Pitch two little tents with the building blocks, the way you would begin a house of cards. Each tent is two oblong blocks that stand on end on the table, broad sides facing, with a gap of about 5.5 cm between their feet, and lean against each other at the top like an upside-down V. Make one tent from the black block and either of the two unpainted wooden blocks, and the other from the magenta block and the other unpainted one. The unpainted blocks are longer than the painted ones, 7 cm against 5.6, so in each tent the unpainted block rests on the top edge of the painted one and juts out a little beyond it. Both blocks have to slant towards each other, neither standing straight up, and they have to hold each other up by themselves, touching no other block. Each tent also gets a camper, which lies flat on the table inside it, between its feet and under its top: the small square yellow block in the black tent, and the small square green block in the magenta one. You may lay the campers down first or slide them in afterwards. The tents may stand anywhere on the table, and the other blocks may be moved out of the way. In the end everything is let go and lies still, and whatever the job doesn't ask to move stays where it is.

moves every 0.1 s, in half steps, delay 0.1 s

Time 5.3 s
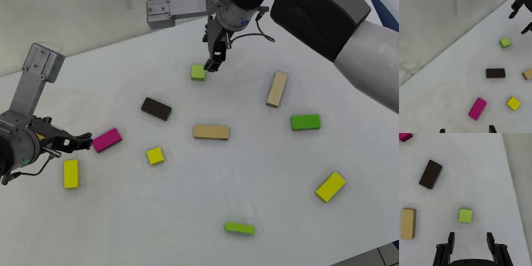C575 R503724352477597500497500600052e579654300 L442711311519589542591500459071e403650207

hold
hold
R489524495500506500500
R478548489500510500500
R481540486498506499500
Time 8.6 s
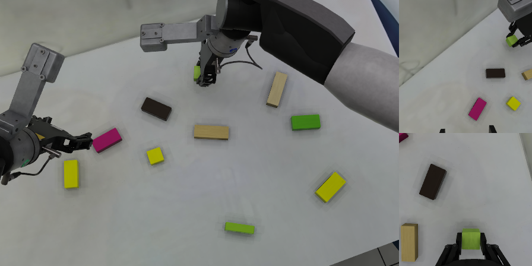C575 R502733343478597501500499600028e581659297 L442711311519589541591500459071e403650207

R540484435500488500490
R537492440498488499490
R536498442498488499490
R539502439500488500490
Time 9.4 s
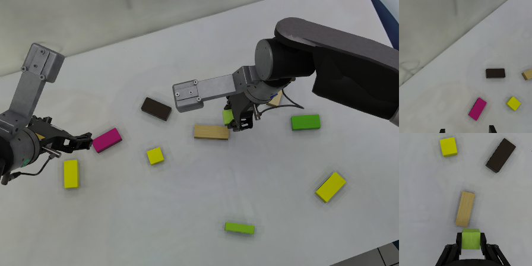C575 R516731318477597497483499599028e604658291 L442711311519589541591500459071e403650207

R534522448501490498490
R528528454499492498490
R525530459498494499490
R520524468500494500490
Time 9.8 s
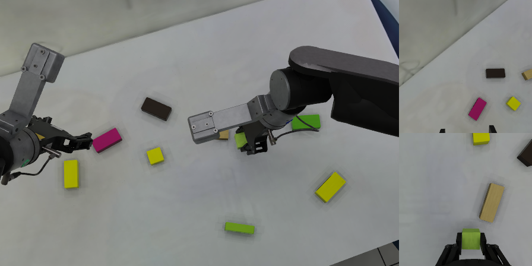C575 R521735310478598496478500598028e610657288 L442711311519589541591500459071e403650207

R515516477
R508516488
R504520495
R504520495
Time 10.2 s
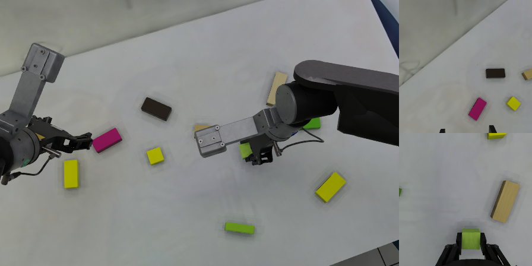C575 R523739306478598495476499597028e612658286 L442711311519589541591500459071e403650207

R504516495
R504514495
R503516497
R503516497500498500490
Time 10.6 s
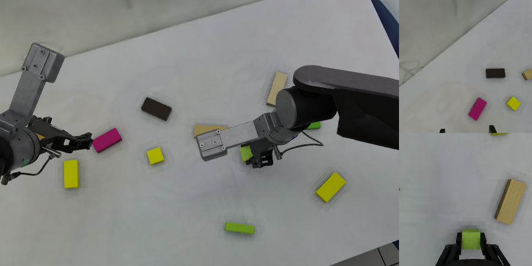C575 R524742306478598495476500597028e612659285 L442711311519589541591500459071e403650207

R501514496
R501508496
R501504498
hold
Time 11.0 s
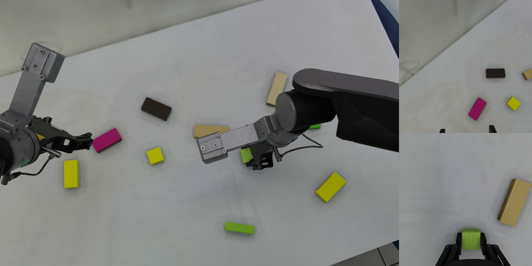C575 R524743305478598495475500597028e612660285 L442711311519589541591500459071e403650207

hold
R500502500500500500517
R500502500500500500517
R500500500500500500513
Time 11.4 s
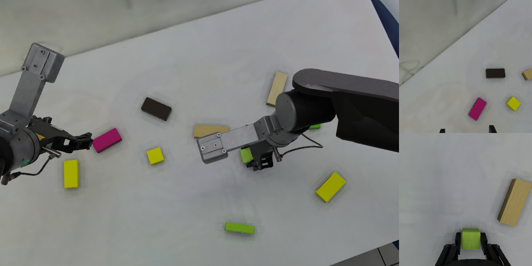C575 R524744305478598495475500597041e612660285 L442711311519589541591500459071e403650207

R500500500
hold
hold
R502474501500498500500 L502504501498504501478
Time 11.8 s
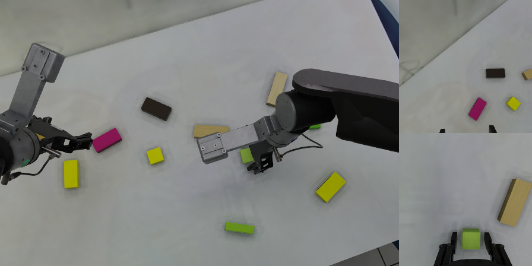C575 R524744305478598495475500597043e612659286 L442711311519589541591500459071e403649208

R503448503501496498500 L504508501495506503478
R511446526503484497500 L510514503492512506487
R516458544504470495500 L513516504489518507500e501470540
R521470554505468491500 L513516504487520509500e502460549
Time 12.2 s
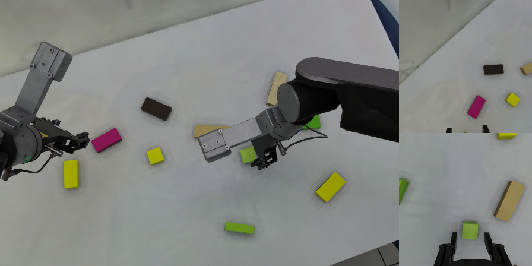C575 R525736307481598492466500594043e612655287 L443713311520591536588500453050e403648211

R521476556507468492500 L508514507486522511500
R518482551506466493500 L512516508486522511500
R521484550506468493500 L512516508486522511500
R519486549506468493500e483460522 L515516507486524512500
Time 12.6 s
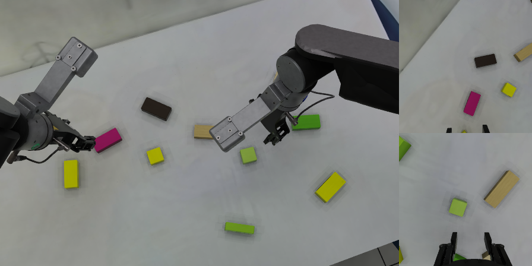C575 R530732318489599492440500580043e609648292 L446717311518596521578499438050e405640222

R519488549506468493500e481456521 L514516508488524513500e520456558
R521486554508466494500 L514518508490524514500e525456556
R522486552506466493500 L508518507489522516500
R521490548506468493500 L511520505489522516500
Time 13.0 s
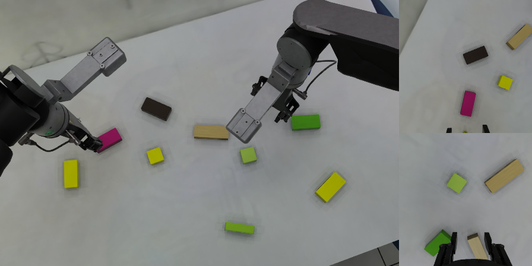C575 R533730326494600494424500565043e607643295 L448721312513599511568500427050e409634232

R518492545507470496500e486466512 L513520506490522514500
R510494528505482497500e488464511 L509514505493514508500
R512492529505486497500 L505512504496510507500
R509494526504482499500 L504514501496510507500
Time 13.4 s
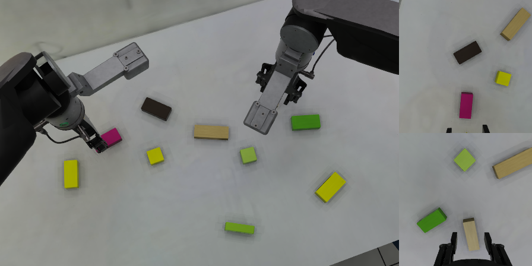C575 R537729333498600496413500549043e604638297 L450724312506600504559500419050e414631240

R512496524505484497500 L508514502496510505500e518484522
R507498519502488499500e489472507 L505512504498508506500e517484520
R504498514502492499500e487468509 L499506504498506506500
R507496517503494497500 L504506501
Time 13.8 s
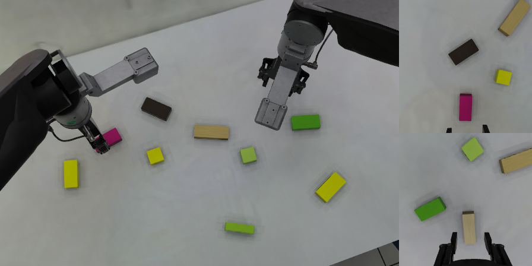C575 R538729338499600499408500539043e602635298 L451727312502600501554500416050e417629244

R504498514502492499500 L503508503499504502500
R504502514502492501500 L504510501499506504500
R505502512502492501500 L504512499497504503500
R505502512502492499500e490478505 L504510499498504501500
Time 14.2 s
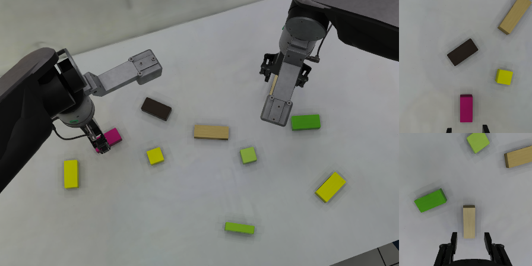C575 R539729340499600500406499534043e601632299 L451728313501600500552500414050e418628245

R503500505e490476505 L502508499
R503496505 L503506497
R499496502 L502504499e505494506
R500498500 L502504499e505494506
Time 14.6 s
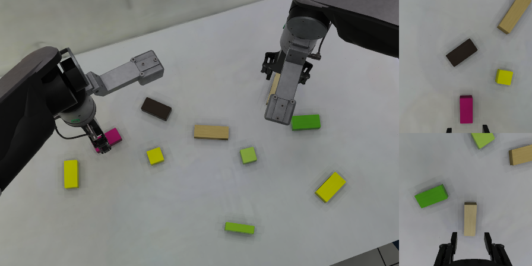C575 R540729341500600500405500532043e600630299 L451729313501600499551499414050e419628246

hold
hold
hold
hold
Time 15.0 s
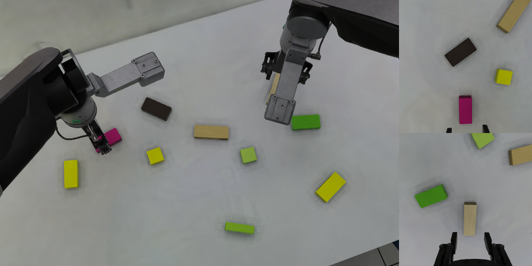C575 R540729341500600501405500532043e600630299 L451729313500600500551500414050e420628246

hold
hold
hold
R500524500 L504524501
R500544500 L505542504
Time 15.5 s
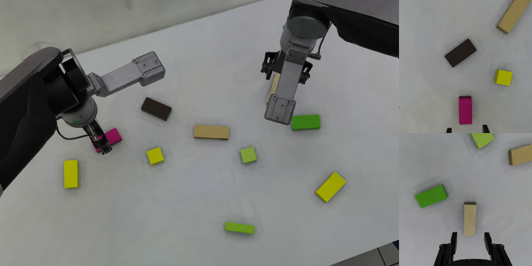C575 R539730341499600501405499532043e600631300 L451730314500600501551501414050e420629247

R502550499 L509548498
R501534498 L507534498
R501528498 L505530497
R500524500 L503528497
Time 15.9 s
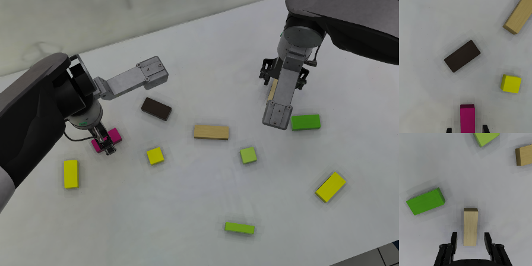C575 R539738341499600501405499532043e598634300 L452737314500600500551500414050e422633248

R501522498 L504526495
R500518500 L501520496
R500518500e488498505 L501518496
R500516500e488496505 L501518496
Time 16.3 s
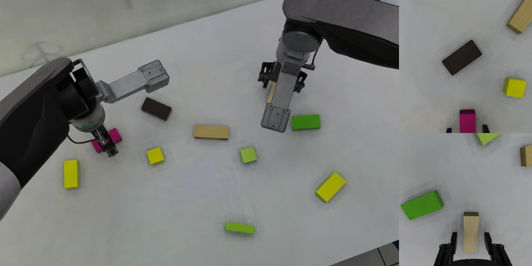C575 R540742341499600500405499532043e597635300 L452741314500600500551500414050e423635249

R501512502 L501518496
R499512502 L501518496
R500510500 L499514496
R500506500500500500472 L500508494500500500468
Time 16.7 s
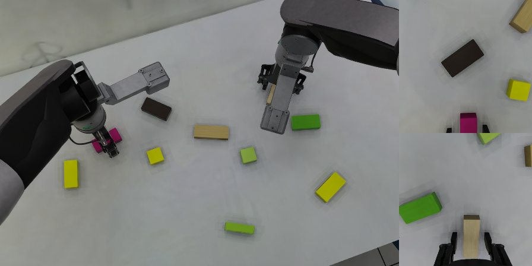C575 R540744341500600500405500532043e596635301 L452743314500600500551500414050e423636249

R499502502500500500472 L501504496500500500468
R499502502500500500482 L501504496500500500480
R500502500500500500492 L501504496500500500492
R498502499500500500492 L502504494498500499492
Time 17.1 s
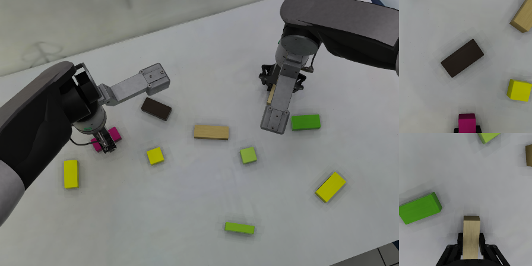C575 R540744341500600500405500532024e595635301 L452743315500600501551501414026e423637249

R498500499500500500492 L500504494498500499492
L499504496
L501504498
L501504498
L501504498
L501504498
L501504496
L501504496
L501504498
R499476496496504501490 L503488497
R498452491493508502490 L506472495501500498490
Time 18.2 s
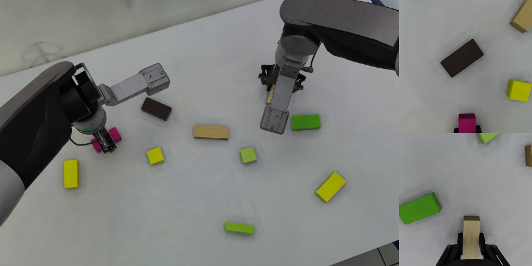C575 R540743340500600498406501533024e596635301 L453743314500600500551500414026e422636248

R495444488488516507490 L522456496507504490490
R494452479480522511490 L535444502513506483490
R494464477480524513490 L549452498516506475490
R496474480480526513490 L553462497516506474490
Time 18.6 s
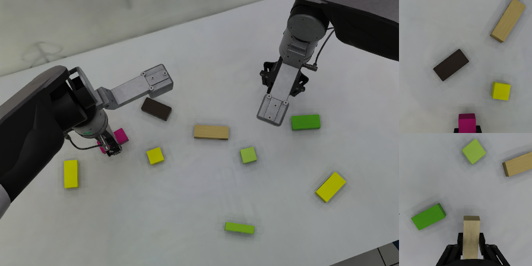C575 R538734335494599487410500544024e599633300 L458736312509599505548500412026e418634244

R496482478480526513490 L555474491514508473490
R499486477480526513490e517494493 L557482490513508470490
R499488475479526515490e521492492 L555486489513508470490
R500488479481524513490 L555490489514508473490
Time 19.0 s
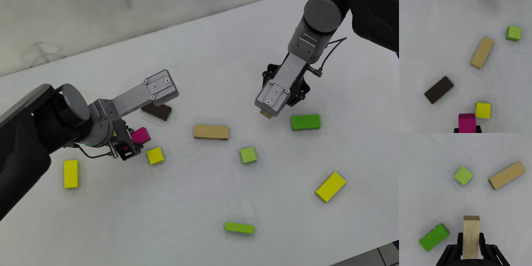C575 R536730328478593472421500561024e604633298 L471731311532593515542500409026e412637236

R501492477483524516490 L556492488512508472490
R499494475482526518490 L556492488511508470490
R500496473482526518490 L553494489511506470490
R497496474484526518490 L553496489511506472490e493538475
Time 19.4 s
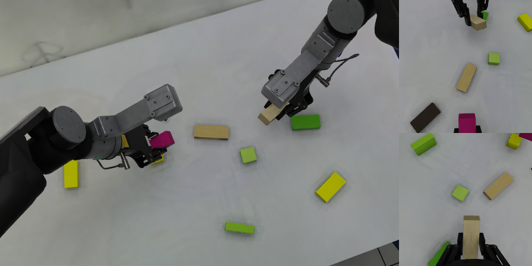C575 R535729323464587466432500573024e609634295 L482729309550584520537500407026e409641231

R498496472485526521490 L554496487511506472490e498540479
R500496473485524521490 L554496487511508470490
R500498471485524523490 L552500486511508470490
R498498472487526523490 L551502490509506471490
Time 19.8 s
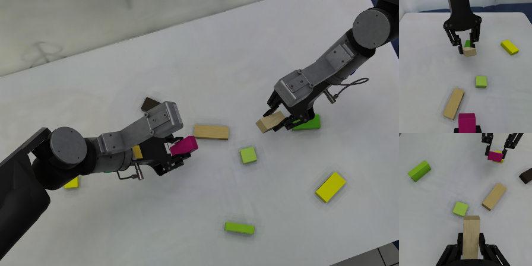C575 R533728318445576465446499584024e617637290 L494728306568570523532501405026e409648228

R500502471487526521490 L553504491509506471490
R500502473487522521490 L553504491508508473490
R501502482492514512490 L531506493503504484490
R503504484495514511490 L526506497502502486490
